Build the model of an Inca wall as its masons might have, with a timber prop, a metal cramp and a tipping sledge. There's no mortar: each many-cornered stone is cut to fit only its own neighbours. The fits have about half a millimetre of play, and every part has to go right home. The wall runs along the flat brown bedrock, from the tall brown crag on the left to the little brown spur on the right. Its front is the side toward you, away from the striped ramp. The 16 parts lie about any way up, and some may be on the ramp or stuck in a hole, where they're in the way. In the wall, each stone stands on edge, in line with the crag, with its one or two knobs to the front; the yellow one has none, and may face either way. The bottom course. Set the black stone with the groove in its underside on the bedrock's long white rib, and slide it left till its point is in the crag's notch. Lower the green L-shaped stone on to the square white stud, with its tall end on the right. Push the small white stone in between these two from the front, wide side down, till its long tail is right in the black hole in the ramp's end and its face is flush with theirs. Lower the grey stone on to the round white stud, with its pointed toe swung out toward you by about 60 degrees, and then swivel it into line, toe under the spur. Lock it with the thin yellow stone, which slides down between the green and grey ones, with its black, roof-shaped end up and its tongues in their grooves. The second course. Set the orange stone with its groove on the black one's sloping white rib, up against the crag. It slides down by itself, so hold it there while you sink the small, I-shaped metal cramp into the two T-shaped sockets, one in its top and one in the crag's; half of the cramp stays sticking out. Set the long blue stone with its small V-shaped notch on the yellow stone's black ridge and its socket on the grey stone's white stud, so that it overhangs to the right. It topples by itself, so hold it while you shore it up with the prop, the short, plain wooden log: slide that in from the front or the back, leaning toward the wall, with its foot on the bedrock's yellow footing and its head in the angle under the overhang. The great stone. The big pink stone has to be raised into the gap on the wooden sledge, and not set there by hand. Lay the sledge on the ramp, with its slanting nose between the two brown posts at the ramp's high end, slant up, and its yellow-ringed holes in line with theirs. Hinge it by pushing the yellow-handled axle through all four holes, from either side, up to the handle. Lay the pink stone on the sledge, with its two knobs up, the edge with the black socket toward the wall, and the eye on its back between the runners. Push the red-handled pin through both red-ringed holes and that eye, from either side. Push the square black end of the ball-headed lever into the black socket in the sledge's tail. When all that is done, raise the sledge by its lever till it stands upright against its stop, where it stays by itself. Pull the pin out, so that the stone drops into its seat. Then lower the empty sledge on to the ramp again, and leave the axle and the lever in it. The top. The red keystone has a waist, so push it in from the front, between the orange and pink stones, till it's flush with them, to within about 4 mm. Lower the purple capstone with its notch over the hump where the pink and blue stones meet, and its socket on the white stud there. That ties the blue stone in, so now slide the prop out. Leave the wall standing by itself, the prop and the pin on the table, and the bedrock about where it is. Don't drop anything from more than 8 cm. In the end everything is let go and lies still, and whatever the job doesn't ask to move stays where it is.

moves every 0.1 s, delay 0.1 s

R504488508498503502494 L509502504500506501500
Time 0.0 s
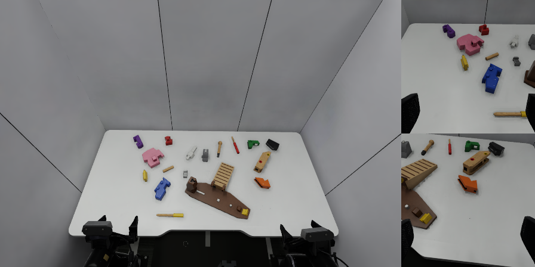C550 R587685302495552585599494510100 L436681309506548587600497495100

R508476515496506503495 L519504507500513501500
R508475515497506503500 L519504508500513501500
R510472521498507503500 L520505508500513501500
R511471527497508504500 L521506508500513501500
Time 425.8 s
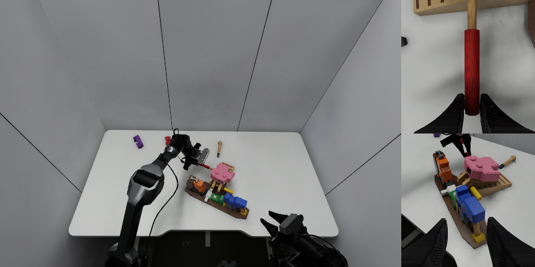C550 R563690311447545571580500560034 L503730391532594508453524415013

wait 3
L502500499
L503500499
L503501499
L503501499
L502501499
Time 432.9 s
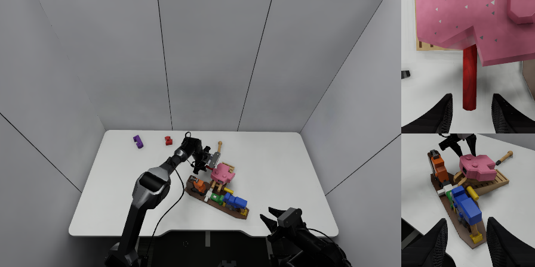C550 R562687315451551571583502556034 L514726384531595508455523414035

R498478538491512498500 L490453485502491495500
R499485527494509499500 L494469488501493496500
R497487527495509499500 L493472486501492496500
R494489531495509498500 L492470483501491495500
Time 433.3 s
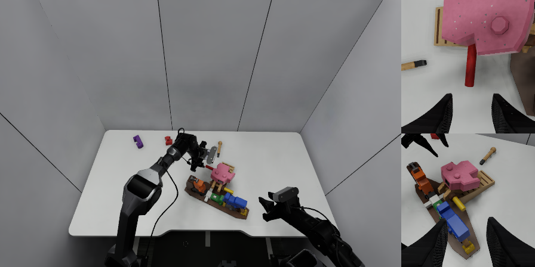C550 R562680326461559571589506544034 L510712381534593513462526411035

R493488538495510498500 L491463481501489493500
R495490529497508499500 L494470487502491494500
R493492529497507499500 L494471485502491493500
R491494533497508499500 L492470480501490493500
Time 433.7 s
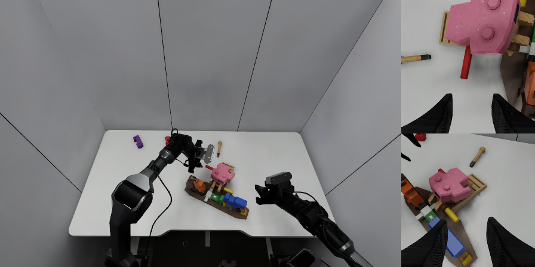C550 R560678336469564570593507535034 L507702375537591518473529408035

R490494539497510498500 L490466476501488492500
R492495529498507499500 L493473482501491493500
R492497529499507499500 L492475481502491492500
R490500532499507499500 L489475477501490491500
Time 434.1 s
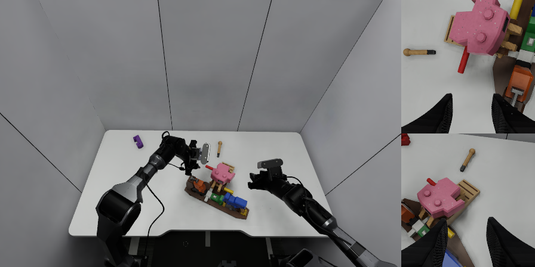C550 R558678347477568569596506526034 L503693369540589523484531406035

R488501538498509499500 L487472472501488490500
R490499529499507499500 L491477479501491492500
R490502528500506499500 L490479478501490492500
R489505531500507499500 L488480474501489491500
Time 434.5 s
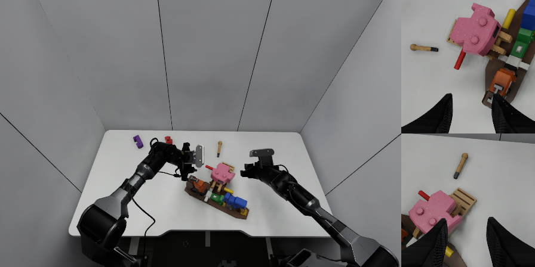C550 R555680358484571569598505518034 L499685361544585528496533406035

R486507537500508499500 L485478469501487489500
R489503527501506499500 L490483477501491491500
R489505527501506499500 L489486476501491491500
R488509530501506499500 L487488472500490490500
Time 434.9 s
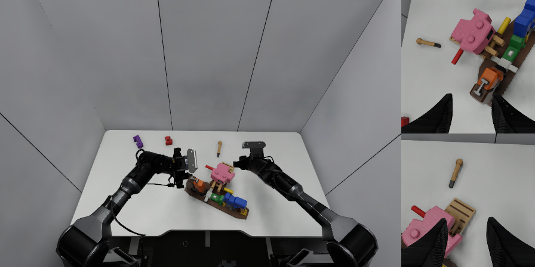C550 R551683367490572569599504511034 L494680353547582534509533406035

R485512535501507499500 L484487467500488488500
R489508524501505499500 L490489478501491490500
R489509524502505499500 L490492478501491490500
R488512527502506499500 L488495474500490489500
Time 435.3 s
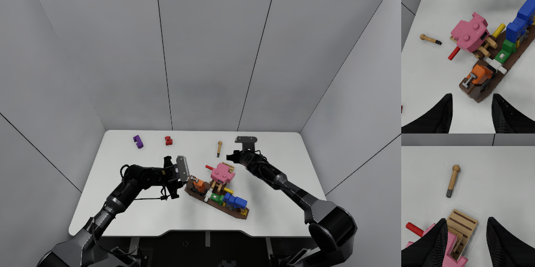C550 R548689378496572569600502504034 L488676343551577539523532408035

R485516532502507499500 L484495468500489487500
R490510522502505499500 L490496478500492490500
R490512521502505499500 L490499480500492490500
R488515524502505500500 L488502477500491489500
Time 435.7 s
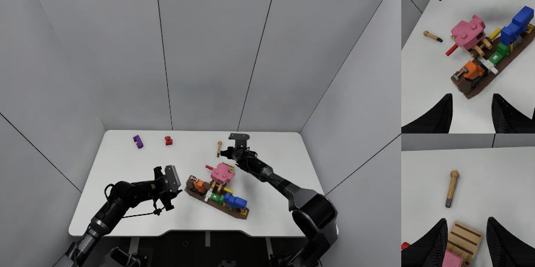C550 R544695387501572569600501497034 L483675334554572544535529411035

R486520529503506500500 L485504472500489487500
R490513520502504499500 L491502481500492490500
R490514519503504499500 L492504482500492489500
R488517521503505499500 L490507480500491488500
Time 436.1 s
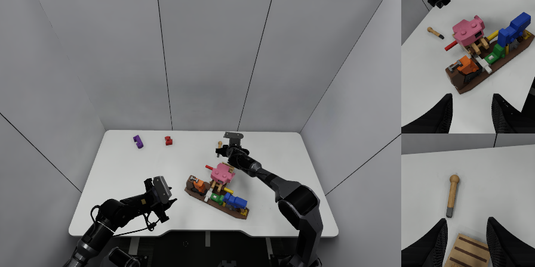C550 R541703394505572569600500492034 L479676326556566550546524415035

R486523526504506500500 L487511476499490486500
R490515518503504500500 L492507483499493489500
R490516516503504500500 L493509485500494489500
R489518518504504500500 L493512485500493488500
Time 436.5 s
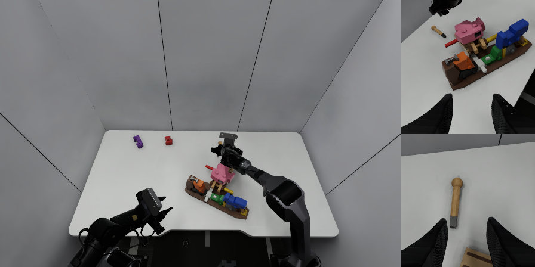C550 R537712401509571570599500487034 L475679319559559555556518419035

R489521519504504500500 L492515484499493488500
R491518515504503500500 L494511487500494490500
R493513512504503500500 L495510490500495490500
R492508510504502500500 L496511492499495490500
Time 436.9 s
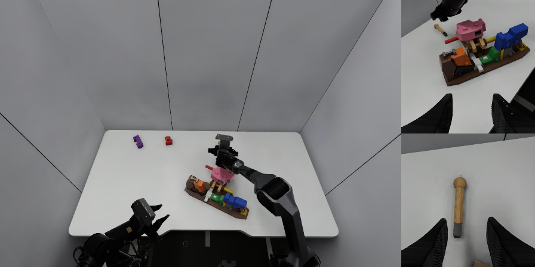C550 R535721406512570571599500484034 L472684314561554559564511424035

R492506509503502500500 L497511494499496491500
R493504507503501500500 L497509496500497493500
R495502506503501500500 L497506498501497494500
R496501505503501500500 L497505499501497495500
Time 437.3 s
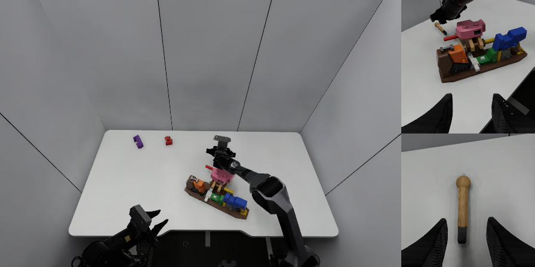C550 R534726409513569571598500482034 L471687311563550560568504426035

R495500506503501500500 L498505499501497495500
R495500505503501500500 L498505498501498495500
R495500505503501500500 L498505498501498495500
R495497504 L499503499501498496500
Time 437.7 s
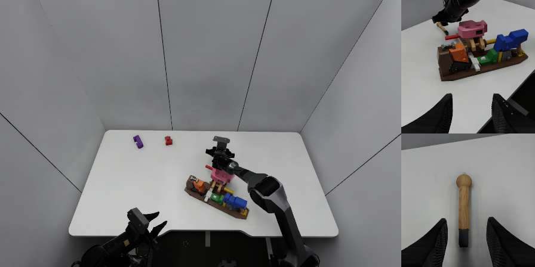C550 R533728410513568572598501481034 L470689310563547562570501428035

R496495503
R497493502
R497492502
R497492501
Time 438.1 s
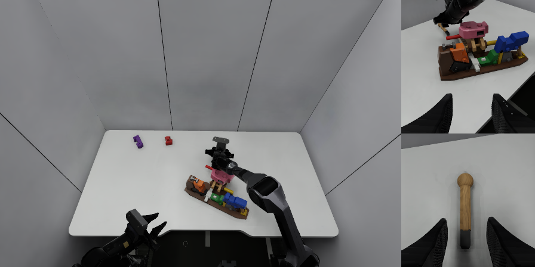C550 R533730410514568572598501481034 L469690310563546563571499429035

R497492501
R498493501
R499494501
R500496501
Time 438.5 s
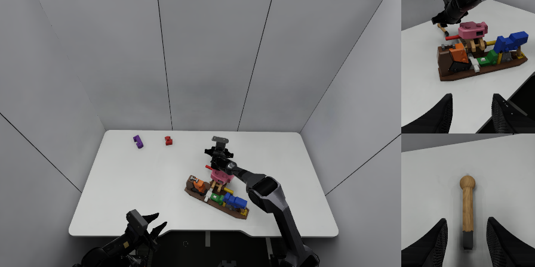C550 R532729411514567573598501481034 L470690310563545563571499429035

R500498500
R500498500
hold
R501505508
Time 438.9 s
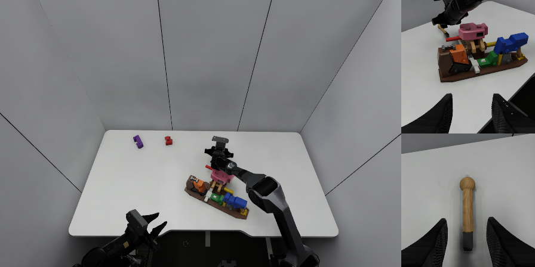C550 R532729411514567573598501480034 L470690310563545563571499429035

R502511516
R504517520
R506523519
R506519513
